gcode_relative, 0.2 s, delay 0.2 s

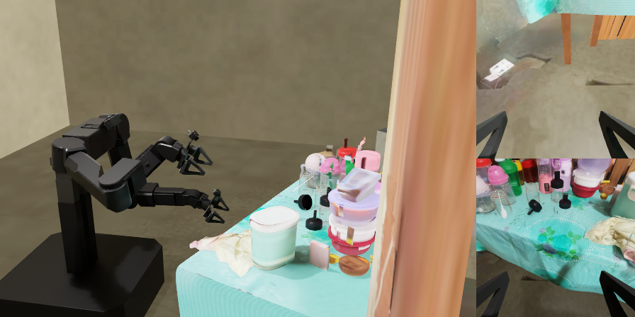R 647 -185 170, 91 -3 -42, -4 -100 0, 99. L 616 261 -244, 86 8 -50, 0 -99 -15, 99. Base. Camera 1086 -1852 832, -18 92 -34, 98 19 0

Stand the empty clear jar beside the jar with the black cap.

M100 (base) 10.2 -1.3 0.5
